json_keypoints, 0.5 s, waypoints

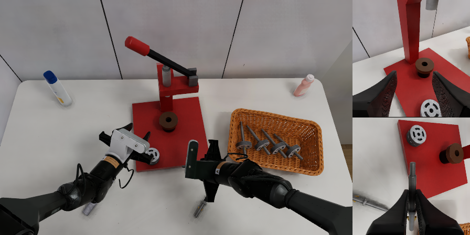R 261 -68 133, 38 39 -84, 92 -11 37, 10. L 362 106 171, 83 -42 -35, -46 -89 -3, 53. Camera 6 5 927, 47 -1 -88, -2 -100 0
{"right": {"points": [215.4, -114.6, 234.1, 247.6, -66.5, 127.9, 275.2, -69.8, 139.0]}, "left": {"points": [262.0, 157.0, 213.6, 345.2, 73.6, 170.3, 379.1, 138.8, 172.2]}}

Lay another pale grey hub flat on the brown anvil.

{"right": {"points": [226.6, -136.4, 242.6, 289.7, -73.0, 162.1, 305.6, -82.8, 169.2]}, "left": {"points": [240.0, 151.6, 169.3, 311.2, 58.8, 118.5, 355.8, 132.5, 119.6]}}
